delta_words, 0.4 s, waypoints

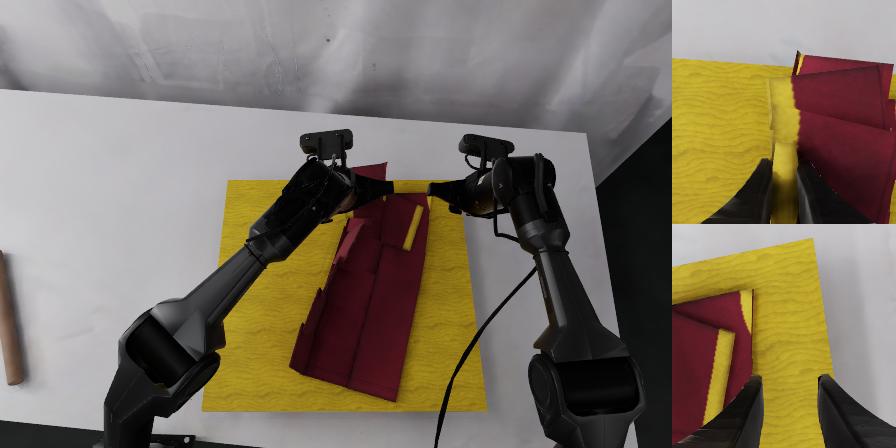R 226 721 368, -8 95 30, 98 13 -14, 27. L 20 681 369, 18 87 45, 98 -20 -1, 12. Camera 899, 0 91 42, 100 0 0

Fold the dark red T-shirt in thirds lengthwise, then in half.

R right 0 close 1 L left 19 down 90 tipnear 10 ccw 2 tipleft 6 close 3
